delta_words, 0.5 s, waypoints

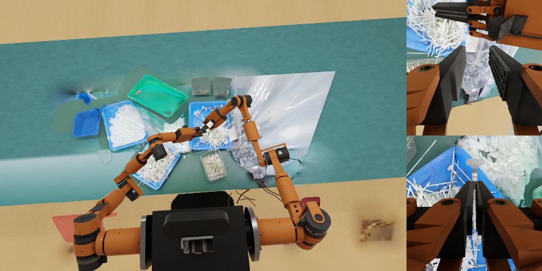R -17 1286 465, -49 86 -12, -71 -32 63, 2. L -23 1164 399, 63 71 32, 63 -70 33, 25. Camera 1447, -1 95 31, 100 1 0

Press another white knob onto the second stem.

R left 34 down 62 away 49 tipaway 30 ccw 26 tipright 9 close 2 L down 3 near 1 tipaway 0 open 1
